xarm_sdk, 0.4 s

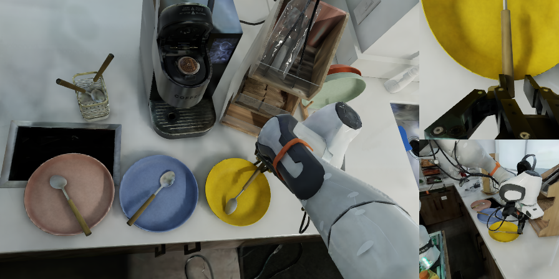R 544 -190 56, 0 13 -99, 74 66 9, 27. Camera 300 201 864, 36 -27 -89, -10 -96 25
arm.set_servo_cartesian([543.9, -190.3, 55.5, 174.7, -5.5, 132.1])
arm.set_gripper_position(263)

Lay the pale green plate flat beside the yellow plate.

arm.set_servo_cartesian([553.4, -223.6, 135.0, 167.9, -4.2, 126.0])
arm.set_gripper_position(261)
